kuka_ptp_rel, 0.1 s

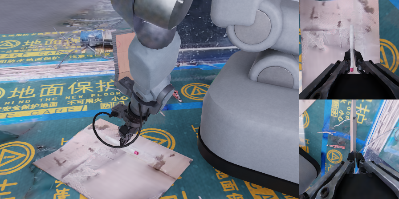R joints 57 71 -139 101 110 -23 -9, 424 -234 278, 1 1 -100, 80 -60 0, 7. L joints 51 -24 51 -101 -77 3 -30, 260 297 52, 40 -8 -91, -18 -98 1, 10. Camera -155 941 674, 38 -77 -51, -90 -44 0

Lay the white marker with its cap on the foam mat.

R: GRIP(0.0)
L: PTP_REL {A1 1.07, A2 -0.06, A3 -1.06, A4 0.81, A5 0.39, A6 -0.11, A7 1.02}
L: GRIP(0.0)
